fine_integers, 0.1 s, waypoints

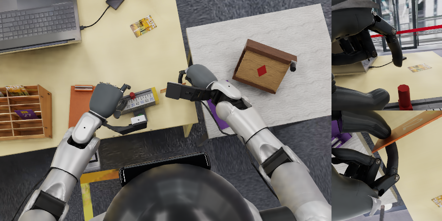R 417 -127 72, -1 55 -83, 100 7 3, 0, tips 49 122 88, 41 127 115, 16 103 60, 2 115 66, -20 114 63. L 414 49 118, 39 -37 -84, -71 46 -53, 36, tips 57 -109 109, 46 -155 112, 21 -111 51, 1 -118 56, -19 -119 55. Camera 153 -28 1260, 16 -3 -99, -19 -98 0
41724,-12695,7232,-18124,-19706,-5775,0,4918,12181,8757,4083,12719,11501,1578,10346,6023,158,11523,6595,-1991,11400,6316,41386,4897,11798,-13336,25240,-7835,3575,5700,-10940,10876,4571,-15504,11169,2083,-11060,5060,131,-11843,5640,-1939,-11917,5452

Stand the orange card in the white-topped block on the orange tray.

41002,-12634,13909,-17199,-19647,-7439,0,4904,12148,8859,4077,12657,11459,1578,10346,6023,157,11525,6583,-1991,11400,6316,39161,4850,15038,-15470,25216,-10238,2421,5706,-11807,10377,4516,-14772,10989,2083,-11060,5059,130,-11844,5636,-1939,-11918,5450
